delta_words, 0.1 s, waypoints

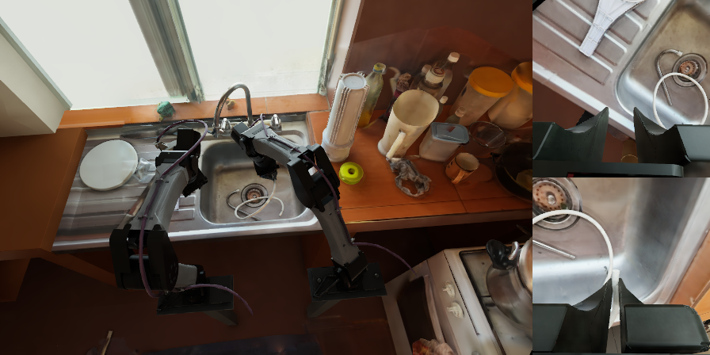R 6 878 534, 26 93 25, 93 -31 19, 7. L -251 782 433, -29 89 35, 78 1 63, 30. Camera 1085, -2 86 52, 100 2 0

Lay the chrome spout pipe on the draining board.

R right 6 up 28 away 10 tipaway 2 ccw 8 tipright 5 close 7 L down 1 tipaway 0 open 1
